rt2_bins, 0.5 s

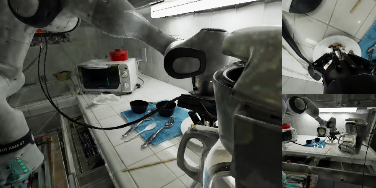R 587 -398 19, 7 2 -100, -34 94 0, 18. Camera 162 -696 374, 47 81 -36, 85 -52 -7

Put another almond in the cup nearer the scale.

0 128 128 143 128 128 128 255
